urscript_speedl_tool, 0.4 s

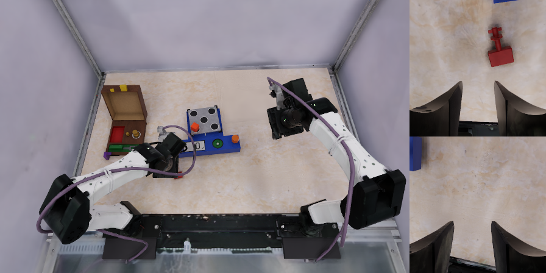R 231 787 452, -13 90 42, 96 1 28, 44. L -176 899 354, -4 92 39, 100 5 -2, 38. Camera 967, -4 87 49, 100 4 0

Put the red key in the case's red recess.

speedl(in_tool([-0.012, 0.027, -0.007, -0.04, 0.00, 0.06]), a=5) # right
rq_move(127) # right
speedl(in_tool([-0.014, 0.023, 0.001, 0.07, -0.01, -0.17]), a=5) # left
rq_move(144) # left
